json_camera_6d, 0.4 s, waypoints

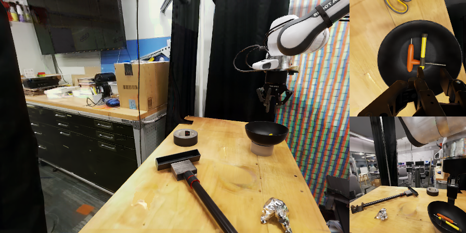R 409 -27 745, 5 95 32, 70 20 -68, 28. Camera 420, -4 -95 -32
{"arm": {"position": [0.409, -0.027, 0.745], "rotation": [0.709, -0.257, 0.656, 0.704, 0.197, -0.683], "gripper": 0.028}}

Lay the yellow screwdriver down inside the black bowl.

{"done": true}
